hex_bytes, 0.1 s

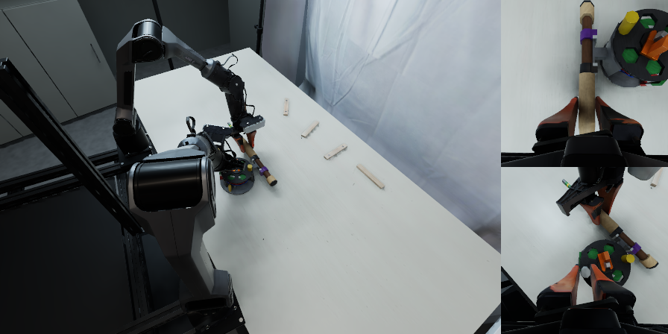R -80 602 470, 13 87 47, 97 -1 -26, 14. L -7 653 591, 21 91 -36, -87 1 -50, 26. Camera 688, 1 79 61, 100 -1 0

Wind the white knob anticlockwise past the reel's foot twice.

7C78807DF800800800FFF800800800800800800FFF
